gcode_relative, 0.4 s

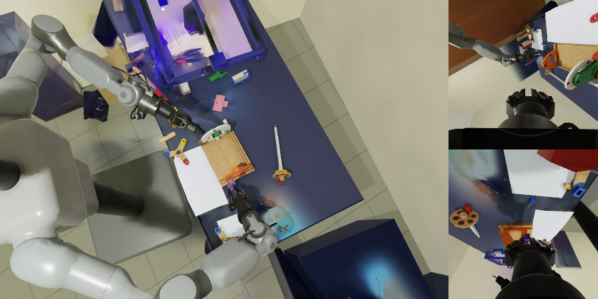R 546 -175 102, -4 72 -70, -100 -8 -3, 20. L 505 29 317, 63 -75 -20, 30 47 -83, 22. Camera 461 -308 1344, 9 23 -97, 93 -36 0

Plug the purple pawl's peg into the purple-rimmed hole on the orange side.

T1 G91 G1 X5.7 Y2.7 Z-11.2 A-0.3 B0.7 C1.3 S0.0
